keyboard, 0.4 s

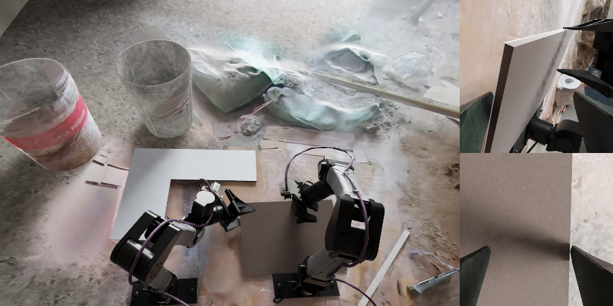R 252 892 350, -57 82 -9, -1 10 100, 87. L 66 891 330, 81 40 43, 36 -92 18, 87. Camera 950, 1 83 56, 100 -1 0

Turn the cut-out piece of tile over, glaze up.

L> d14 f1 w8 i1 l2
